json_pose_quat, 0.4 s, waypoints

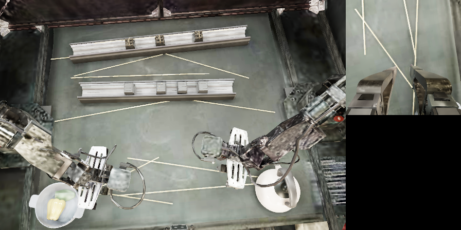R -146 -129 66, 6 38 -92, -97 24 3, 20. L -174 179 58, -7 -28 -96, -98 21 1, 21. Camera -283 11 831, 36 -2 -93, -8 -100 0
{"right": {"position": [-0.146, -0.129, 0.066], "rotation": [0.144, -0.603, 0.773, 0.132], "gripper": 0.020}, "left": {"position": [-0.174, 0.179, 0.058], "rotation": [0.115, 0.623, -0.769, 0.087], "gripper": 0.021}}

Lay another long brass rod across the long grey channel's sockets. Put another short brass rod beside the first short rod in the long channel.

{"right": {"position": [-0.158, -0.131, 0.016], "rotation": [0.153, -0.609, 0.768, 0.122], "gripper": 0.021}, "left": {"position": [-0.202, 0.170, 0.014], "rotation": [0.116, 0.613, -0.776, 0.091]}}
